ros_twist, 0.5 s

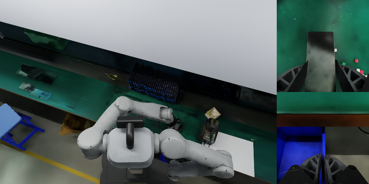R 12 -308 -66, 46 -17 -87, -34 -94 0, 3. L 221 -322 23, -8 -42 -91, -98 18 0, 49. Camera -170 -49 1333, 48 1 -88, -1 -100 -2

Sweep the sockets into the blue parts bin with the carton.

right_twist: {linear: {x: 0.003, y: 0.004, z: -0.001}, angular: {x: 0.00, y: 0.00, z: 0.00}}
right_gripper: {position: 0.000}
left_twist: {linear: {x: -0.097, y: 0.032, z: -0.001}, angular: {x: 0.01, y: -0.01, z: -0.11}}
left_gripper: {position: 0.032}
